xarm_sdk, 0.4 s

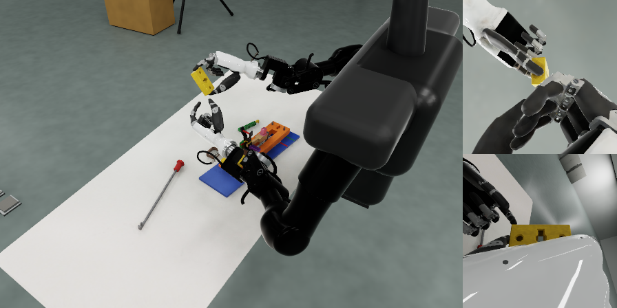R 499 56 302, 30 90 -33, 57 11 81, 74, tips -35 95 226, -26 185 201, -40 120 158, -60 125 150, -80 130 142. L 463 95 267, 53 -42 74, 85 26 -46, 31, tips 36 122 223, 31 169 207, 41 123 159, 61 128 151, 82 134 144. Camera -118 796 841, 43 -62 -65, -82 -57 0
right.set_servo_cartesian([499.4, 56.5, 302.0, 111.8, -28.8, 150.7])
right.set_gripper_position(652)
right.move_thumb(-35.0, 95.1, 225.9)
right.move_index(-25.7, 184.8, 200.8)
right.move_middle(-39.5, 119.9, 158.5)
right.move_ring(-60.1, 124.9, 150.1)
right.move_little(-80.2, 130.0, 142.2)
left.set_servo_cartesian([463.1, 95.2, 267.1, -31.8, 29.4, -90.1])
left.set_gripper_position(285)
left.move_thumb(36.2, 121.7, 222.9)
left.move_index(31.3, 169.0, 207.3)
left.move_middle(40.9, 122.6, 159.0)
left.move_ring(61.3, 127.7, 150.9)
left.move_little(81.7, 134.4, 144.4)

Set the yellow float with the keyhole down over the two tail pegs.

right.set_servo_cartesian([499.5, 56.3, 302.0, 111.8, -28.8, 150.7])
right.set_gripper_position(254)
right.move_thumb(-35.0, 94.9, 225.9)
right.move_little(-80.1, 130.0, 142.1)
left.set_servo_cartesian([459.8, 101.3, 262.7, -31.8, 29.5, -90.0])
left.set_gripper_position(341)
left.move_thumb(36.2, 121.8, 222.9)
